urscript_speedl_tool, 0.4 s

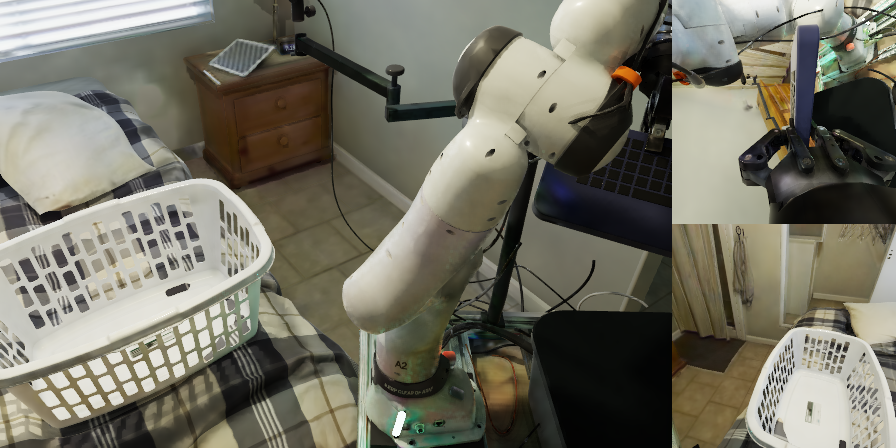R 464 429 748, -35 53 -78, 21 85 48, 26. Camera 980, 0 60 80, 100 0 0

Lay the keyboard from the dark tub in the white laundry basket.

speedl(in_tool([0.144, -0.075, -0.106, -0.52, -0.11, -0.11]), a=5)
rq_move(255)
